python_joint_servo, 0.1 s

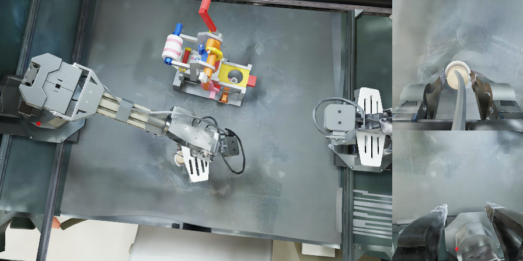R joints 21 -42 32 -8 83 22, -47 -277 248, 2 30 -95, 100 1 3, 50. L joints -11 29 -10 -7 85 -26, -116 65 72, -7 27 -96, 97 26 0, 36. Camera -196 22 919, 19 1 -98, 9 -100 1
right.servo_j([0.375, -0.739, 0.567, -0.137, 1.448, 0.379])
right.gripper.move(0.050)
left.servo_j([-0.197, 0.512, -0.178, -0.130, 1.479, -0.454])
left.gripper.move(0.036)

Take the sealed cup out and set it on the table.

right.servo_j([0.280, -0.730, 0.577, -0.081, 1.452, 0.289])
left.servo_j([-0.196, 0.519, -0.183, -0.127, 1.480, -0.458])
left.gripper.move(0.000)
